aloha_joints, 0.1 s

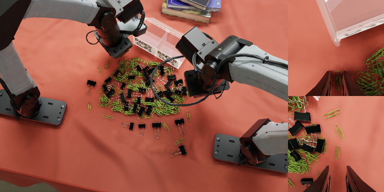R joints 54 73 42 -53 4 31, 134 -145 61, 13 5 -99, 39 -92 0, 24. L joints -42 97 52 -37 0 -2, 226 108 14, 11 -10 -99, -65 -76 0, 19. Camera -215 -61 852, 35 7 -93, 21 -98 0
[-0.734, 1.689, 0.909, -0.643, -0.002, -0.029, 0.19, 0.948, 1.271, 0.740, -0.919, 0.073, 0.539, 0.25]

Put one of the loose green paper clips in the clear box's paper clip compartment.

[-0.736, 1.699, 0.899, -0.637, -0.010, -0.029, 0.15, 0.948, 1.271, 0.740, -0.919, 0.073, 0.539, 0.25]
